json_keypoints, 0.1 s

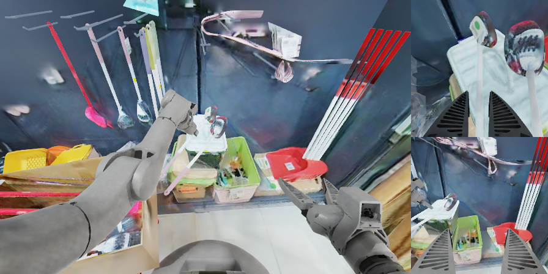R 341 -270 390, 93 -3 -37, -3 -100 1, 119. L 756 97 235, 55 -14 -82, -45 -88 -15, 44. Base. Camera 54 26 825, 75 0 -66, 0 -100 0
{"right": {"points": [229.4, -266.4, 434.8, 342.5, -200.7, 388.8, 338.7, -339.5, 390.8]}, "left": {"points": [690.2, 113.5, 334.1, 742.1, 68.8, 230.6, 770.7, 124.7, 240.3]}, "base": [0.0, 0.0, 0.000]}

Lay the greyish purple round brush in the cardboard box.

{"right": {"points": [229.4, -266.4, 434.8, 342.5, -200.7, 388.9, 338.7, -339.5, 390.9]}, "left": {"points": [680.3, 114.8, 354.1, 732.6, 71.4, 250.1, 761.7, 127.7, 261.2]}, "base": [0.1, -0.1, 0.000]}
